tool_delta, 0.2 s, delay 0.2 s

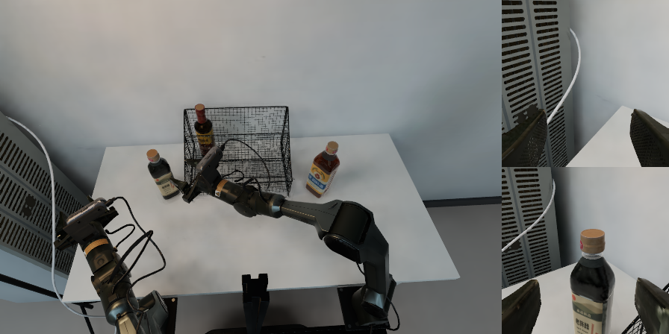R -198 666 443, -86 13 49, 49 1 87, 70. L -435 637 312, -64 10 76, 77 0 64, 61. Camera 908, 0 82 57, 100 0 0

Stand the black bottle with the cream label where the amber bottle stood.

R502502497500499499499 L500500500500500500501
